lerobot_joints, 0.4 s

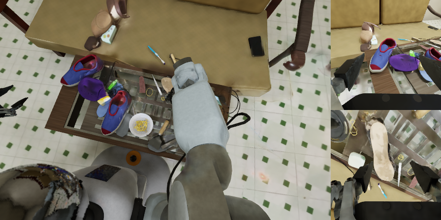R joints -77 -79 39 106 -47 44 25, 447 -181 231, 12 9 -99, -57 82 0, 67. L joints 123 -55 -121 -120 -67 35 55, 294 456 330, 89 -36 -29, -36 -93 4, 92. Camera 201 -183 945, 24 5 -97, 23 -97 0
{"right_j1.pos": -77.4, "right_j2.pos": -78.6, "right_j3.pos": 39.1, "right_j4.pos": 105.5, "right_j5.pos": -46.5, "right_j6.pos": 43.6, "right_j7.pos": 25.4, "right_grip.pos": 72, "left_j1.pos": 123.2, "left_j2.pos": -55.2, "left_j3.pos": -120.6, "left_j4.pos": -120.3, "left_j5.pos": -67.3, "left_j6.pos": 35.0, "left_j7.pos": 54.7, "left_grip.pos": 100}

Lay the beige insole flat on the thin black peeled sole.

{"done": true}
